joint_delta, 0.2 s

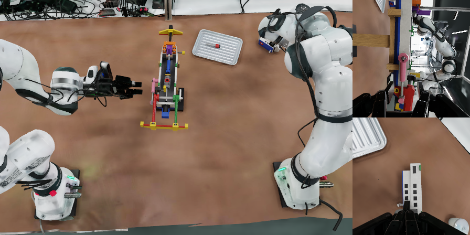R joints 28 36 -29 -112 41 160 -75, 697 -549 88, 35 -1 -94, 67 -70 25, 0. L joints 42 11 -62 -152 -100 107 67, 332 144 252, -5 -100 -3, 6 -4 100, 49. Camera -271 20 1221, 43 -2 -90, -4 -100 0

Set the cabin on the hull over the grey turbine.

R502498498504499512499500 L500500500500500500500501
